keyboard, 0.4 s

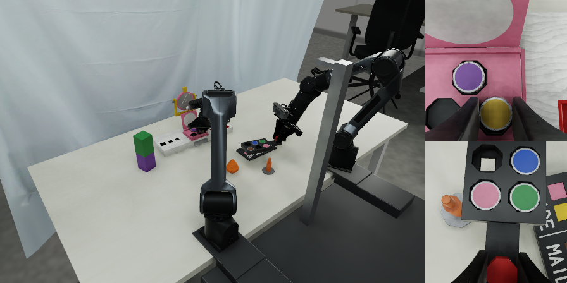R 245 620 977, -46 88 -16, -32 0 95, 20. L -49 669 1124, -30 85 43, 83 0 57, 23. Camera 722, 0 54 84, 100 0 0

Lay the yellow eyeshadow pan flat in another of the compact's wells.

R> x12 L> d2 r9 s5 k6 q1 l5 x11
